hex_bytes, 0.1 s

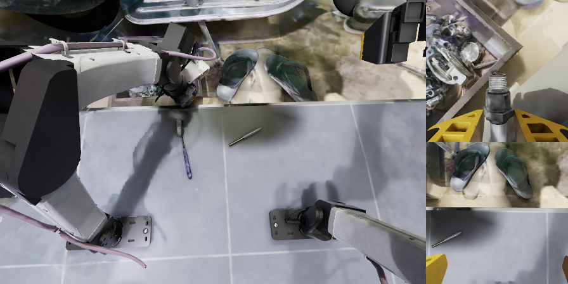R 290 241 226, -2 88 48, 100 -1 6, 94. L -79 547 327, 10 95 30, 74 13 -66, 22. Camera 719, 2 95 30, 100 -2 0

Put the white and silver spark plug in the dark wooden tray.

80080080080080080000080279B87182F7E8779FFF
